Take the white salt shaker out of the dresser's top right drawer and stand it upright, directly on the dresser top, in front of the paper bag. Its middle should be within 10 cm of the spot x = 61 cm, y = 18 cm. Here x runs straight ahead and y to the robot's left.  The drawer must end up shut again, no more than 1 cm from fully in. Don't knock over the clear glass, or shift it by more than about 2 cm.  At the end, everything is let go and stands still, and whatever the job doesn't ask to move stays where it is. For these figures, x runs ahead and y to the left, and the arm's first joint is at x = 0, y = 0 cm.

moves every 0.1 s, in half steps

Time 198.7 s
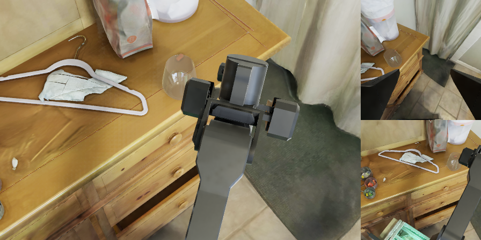C559 R527669362523564574595501470087

R498514504500496497500
R496526507500492497500
R490562515500484492500
R485588522499478487500
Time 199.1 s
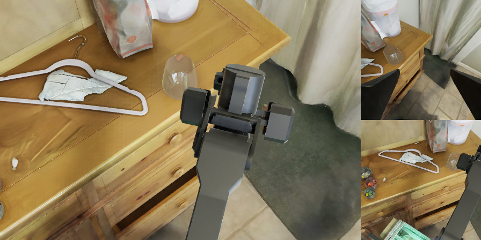C559 R526678364519563575597498477086

R484612529499472484494
R481618532500470483494
R479624533502468482500
R481622532502468482500
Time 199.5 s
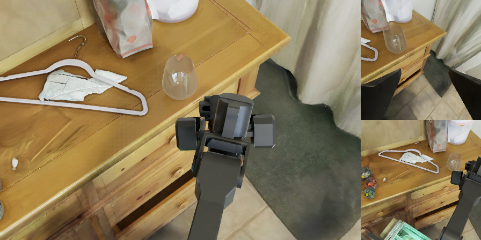C559 R522702370510561578599486499081

R478622532502468482494
R478624535502468482495
R476624536503468483500
R476622536503468483500
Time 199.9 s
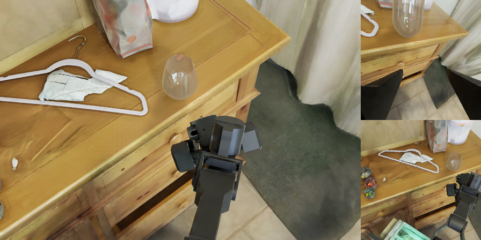C559 R517727377498560580595475521075

R474620539506468483496
R472620540506468483500
R472620543506470483500
R471618545506470483500
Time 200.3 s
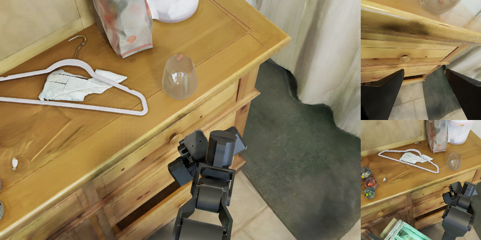C559 R511752384487558581584464540071

R468614547506470486500
R468610547507470487500
R472592543506476489500
R474576536506480492500
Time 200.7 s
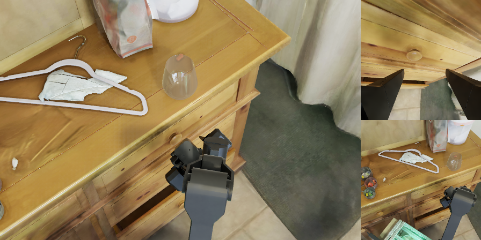C559 R505773393476556579572456553071

R484550526504488493500
R491532517504492496500
R497514508
R498504504
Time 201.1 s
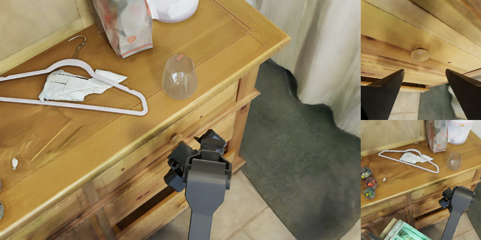C559 R503778395473555579568453556071

hold
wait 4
R490504510
R478508521501498501500
R466516537503496503495
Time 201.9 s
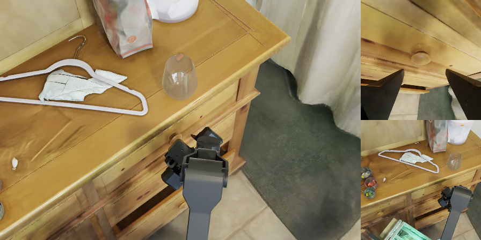C559 R500780398472554579568453556069

R462524547504498504495
R475520540
R487516529
R498508516500500500460
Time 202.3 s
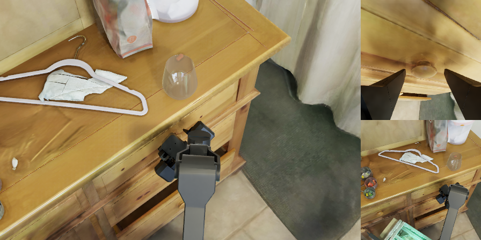C559 R496784405471553580568453556058

R498504504500500500460
R500502500499500499460
R501498501500500500460
R501496501500500500460
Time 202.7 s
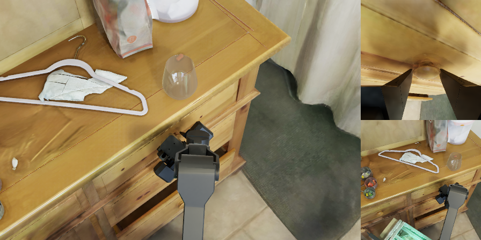C559 R495784405470553579568454557042

R503496503500500500460
R509498495
R516498485499502499490
R532500461494506494490
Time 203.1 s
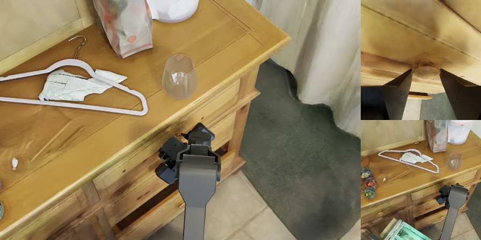C559 R497784403471554579568454557042

R545498446492508491490
R558500431489508491490
R563498424489508491490
R566498418488510490490
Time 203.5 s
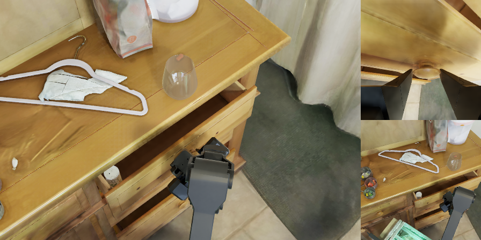C559 R508785389479562576568453557042

R567498420488510490490
R564498420489510491490
R566496421489510491490
R564496420489510491490
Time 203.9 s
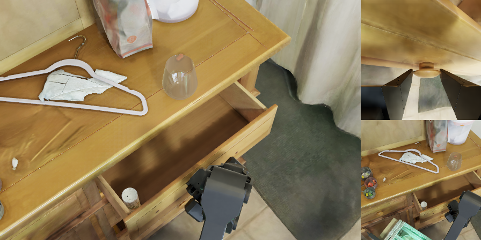C559 R521785373489570571568453557042

R563494421489510491490
R557494432490508493490
R547494442492506494490
R529492464
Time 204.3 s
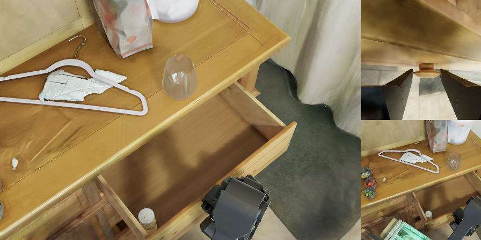C559 R531785359497576565569454557041

R518494478499502499490
R506492492501502501527
R501490499503500500527
R497490500503500500525
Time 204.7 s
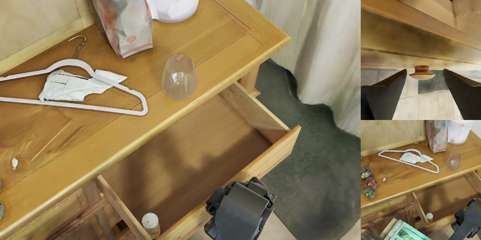C559 R533783358498574567569453555066

R496498498500498500505
R497502497
hold
hold
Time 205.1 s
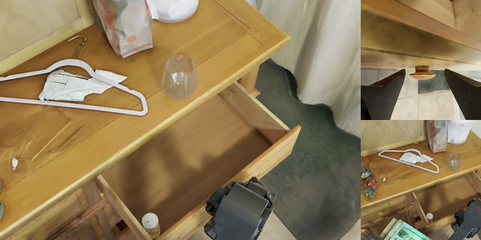C559 R533783358498574567569453555066

hold
R502490487
R505480476
R506450469496498498500
R505426468492494494500
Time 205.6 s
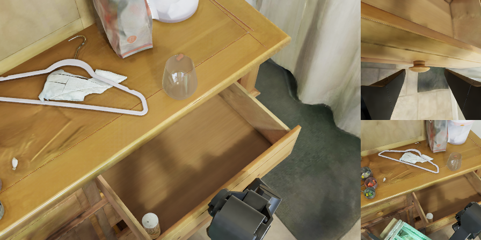C559 R534775354498575566568453556066

R492402477486488488500
R479392490481482485500
R454396492479470484495
R430410484478458482495
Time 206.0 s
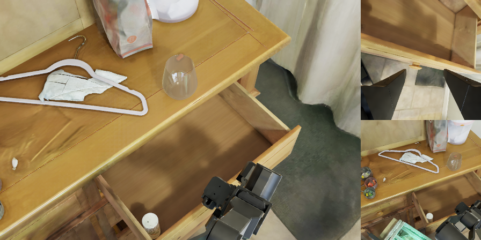C559 R528755351495584555553456573061

R406448488476442481500
R397474493478434482500
R393492494481428483500
R396498492482426484500
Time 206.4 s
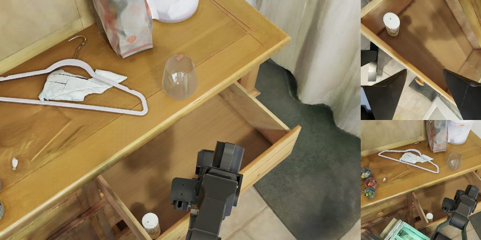C559 R507750349484591537507464593062

R400500485482426484500
R403498476482428484500
R412512474476430487500
R419526475471432487500
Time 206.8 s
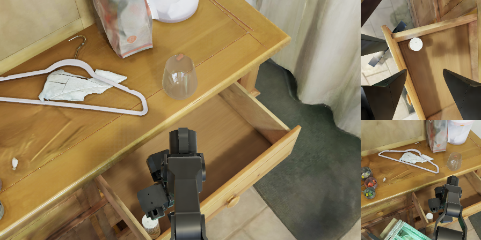C559 R489751345479597513457479588062

R435546479464444488500
R451558483462456489500
R472548491473472492500
R482530492482482495500
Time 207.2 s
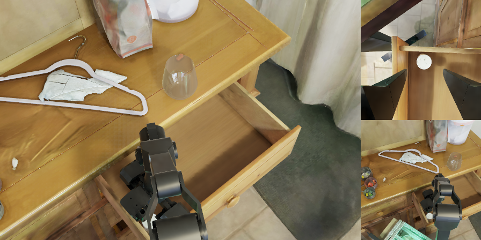C559 R480760342485598487433500575062

R493514496492492497500
R497504500
hold
hold
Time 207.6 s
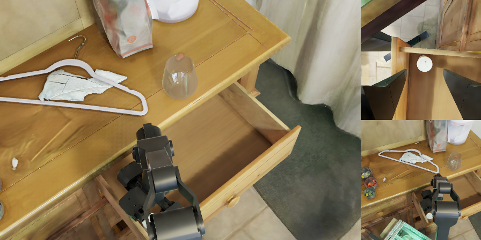C559 R479761342486598484432502573062

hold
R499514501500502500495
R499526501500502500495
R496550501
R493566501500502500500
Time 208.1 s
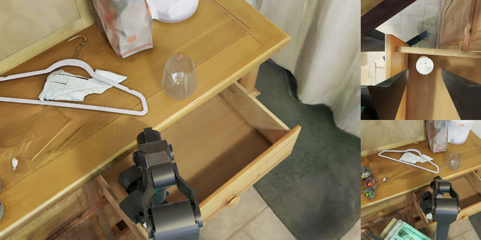C559 R479768342486598484432503574056

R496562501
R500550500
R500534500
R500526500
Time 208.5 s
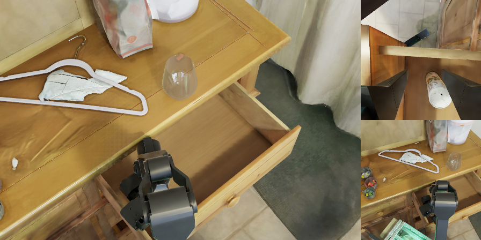C559 R478777342486598484433503574056

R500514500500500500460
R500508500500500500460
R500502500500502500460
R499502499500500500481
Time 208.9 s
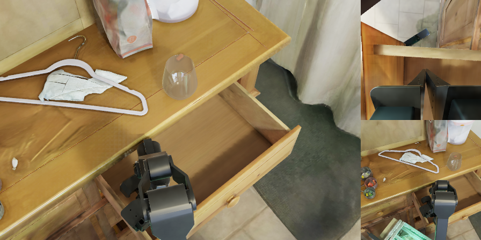C559 R478779342486598484433502574000

hold
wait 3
R504484504500502500514
R507468507500506500509
R511446514501516501524
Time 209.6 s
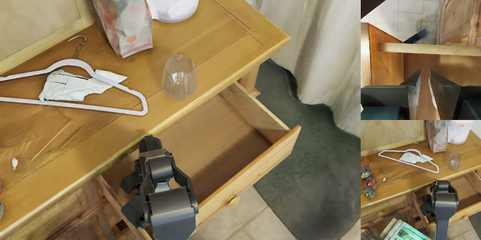C559 R479775343486598486435502576015

R515432516501522501512
R512452522503542506518
R508480523505558509505
R505496526505570514512
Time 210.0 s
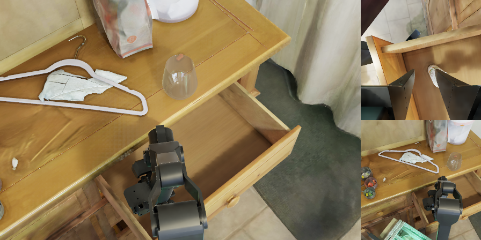C559 R481767347479597493462498593036

R505496528508574517507
R506496530505576520513
R506496530504576521507
R509490530502576526512
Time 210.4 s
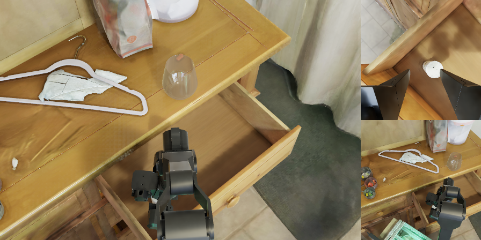C559 R483766353467594511515494599051

R509488527499574528507
R509486524499566528511
R511488520499558525505
R507492513499538520506
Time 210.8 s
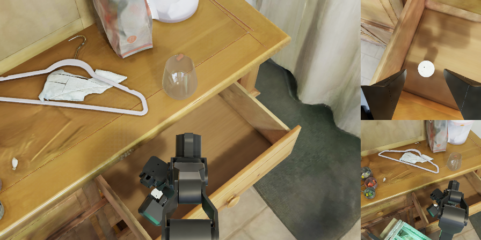C559 R485764357460588527557501582063

R505494509498524513500
R503496503500510506500
hold
hold
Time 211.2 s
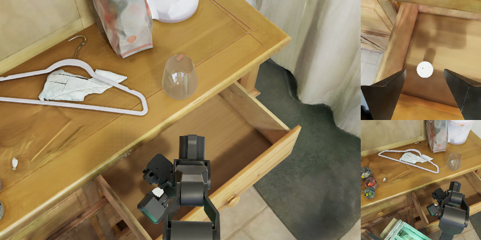C559 R485763358459586530563503578064

hold
hold
R500510503
R500522503
R498542504
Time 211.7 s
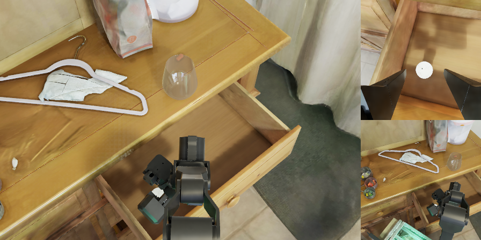C559 R485766359459586530563503578064

R498556510
R496554510
R493546507
R494532506
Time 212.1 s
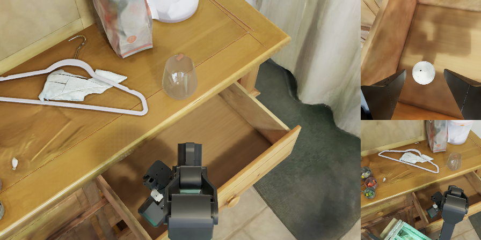C559 R484776360458586530562503578064

R497524503
R499512501500498500460
R499504501500498500460
R499502501500500500460
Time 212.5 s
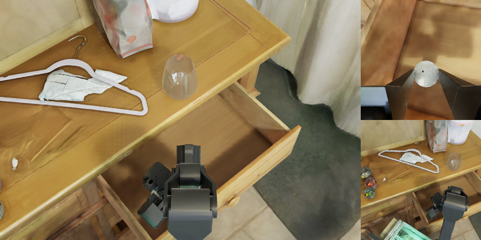C559 R484778360458586529562503578037

R499500501500500500463
R500500500500500500464
R503502500500500500464
hold
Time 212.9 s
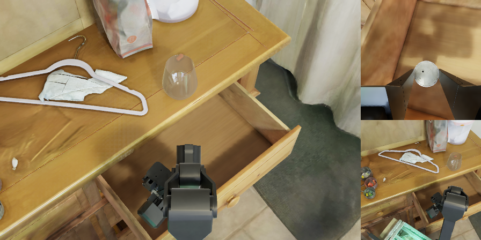C559 R484778360458586529562503578037

R501484501500502500490
R503468503500504500490
R511430509500506500490
R517400515500506500490
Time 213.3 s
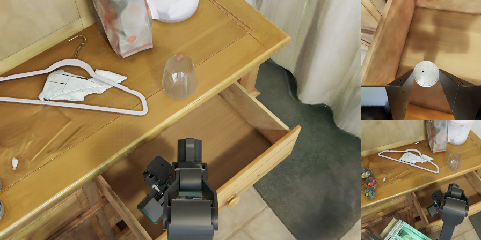C559 R485769361459586530564504577037

R529384525503512500490
R537386528503518503490
R551390534503524503490
R561396538503526503490
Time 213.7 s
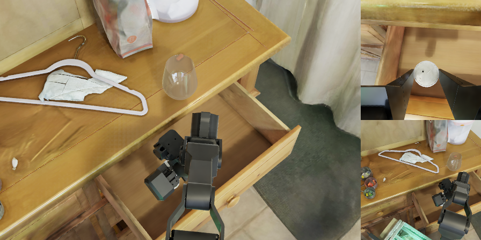C559 R493747367462585536574504568037

R565400543504526502490
R567402544504526502490
R568406548506526503490
R568408554507524504490
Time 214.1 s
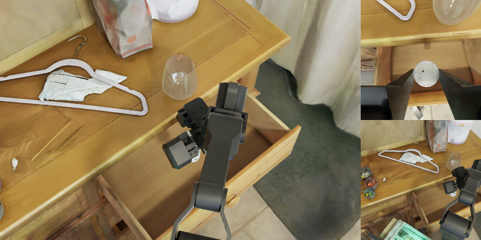C559 R507729377469584545585503553037

R571416563507524504490
R570422568507524504490
R569432578510524504490
R570440585513524505490
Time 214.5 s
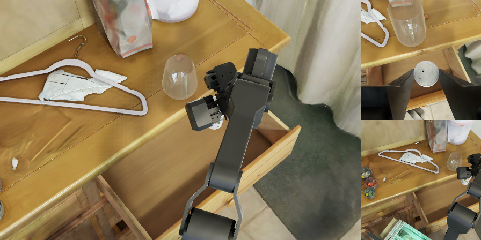C559 R521714392475580554592503538037

R553452599513520505490
R534460608513514505490
R500478602508506503490
R475496590507504502490
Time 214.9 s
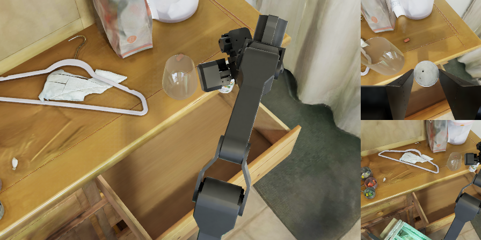C559 R526709412478576561595503530037

R470504561
R479504536
R493500515
R498496504
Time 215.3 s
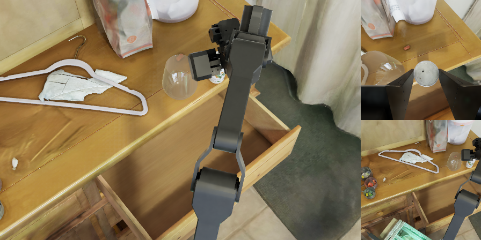C559 R523711419479576562596503529037

hold
R500496500
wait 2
R498504510
R495510521
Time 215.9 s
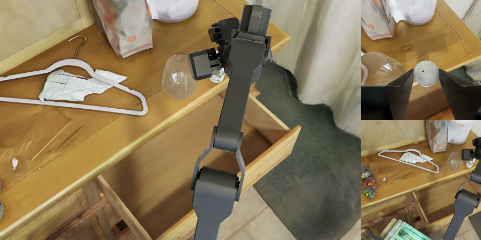C559 R522711420479575562596503529037

R494514525
R492516524
R495514515
R497512508
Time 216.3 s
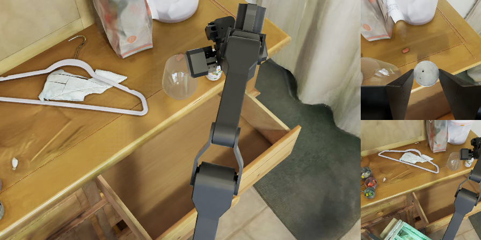C559 R521714424478575562595503530037

R498506504
hold
R499500501501500501521
R499500501501500501521
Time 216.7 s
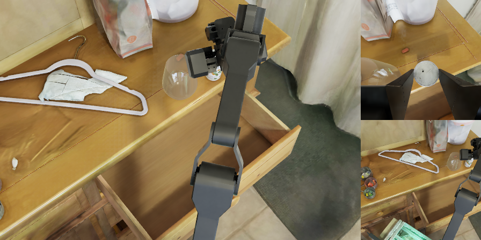C559 R521715425478575562595503530046

R500500500500500500521
hold
hold
hold
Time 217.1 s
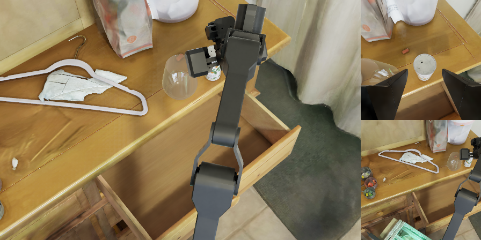C559 R521715425478575562596503529058

hold
hold
hold
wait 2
R503494486
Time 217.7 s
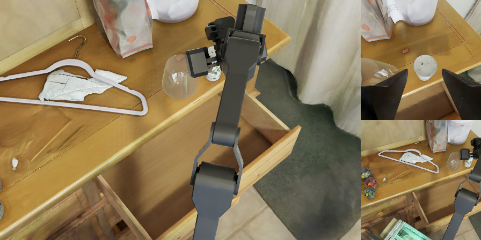C559 R521715424478575562596503529058

R509486472
R520480440
R529474414502498496500
R534506402502498487488
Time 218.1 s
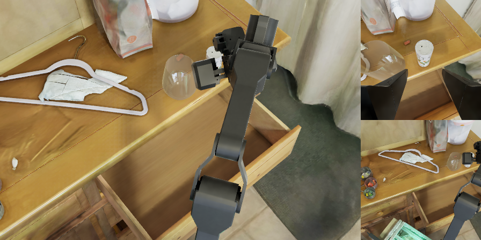C559 R525711411479575563595501530053

R532536400502496482488
R534558399501496480489
R535558400499494479493
R537554402499496479487
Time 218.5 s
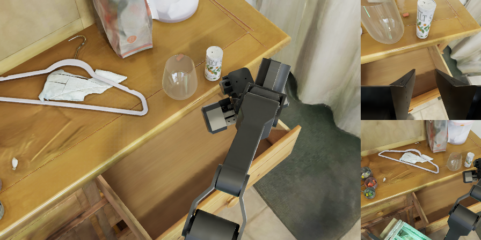C559 R532721390488577562594488533031

R534556402498496480494
R534560402498494480487
R532560403496494479494
R531566407496492479489
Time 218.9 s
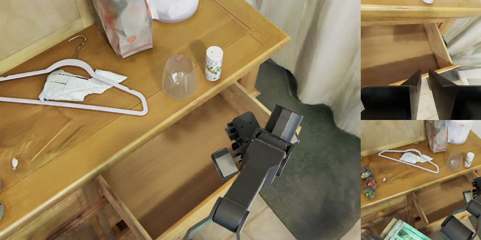C559 R538733370496580560590477537012

R528574413498492480500
R523584423499490482495
R517592428499488482500
R509602445501484480495
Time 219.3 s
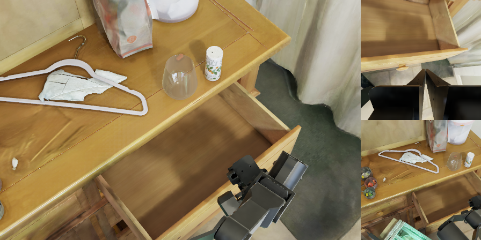C559 R542750355501580560583466544001

R502610459502484482500
R495614474503482483500
R493614481503482486500
R484598498503486489500
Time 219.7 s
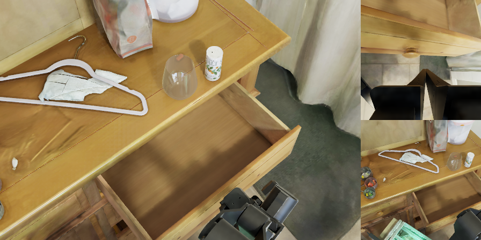C559 R541773349503579562573456553000

R474582513503488489500
R475548523503494494500
R481524521
R494506514
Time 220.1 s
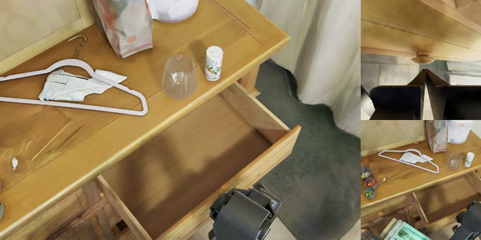C559 R536782353503578563569453555000

R498502504
hold
hold
R497500506
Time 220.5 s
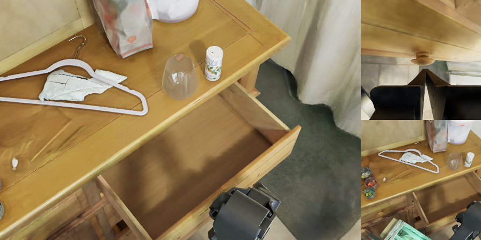C559 R536782353503578563569453555000

R494500508
R488500514
R485500519501498501500
R475500532504496504500
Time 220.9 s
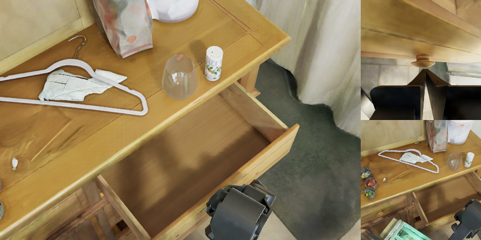C559 R534782356502578563569453555000

R468500544507494504500
R456500558508494506500
R449500565510492507500
R446500571511492509500
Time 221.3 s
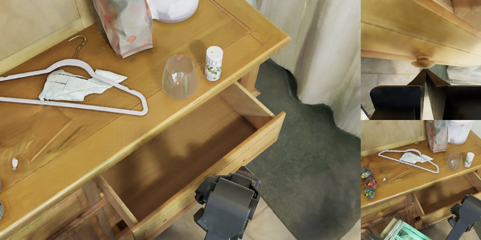C559 R525782367496574567569453556000

R444500572511492509500
R446502574511492509500
R444500572511492509500
R444502572511492509500
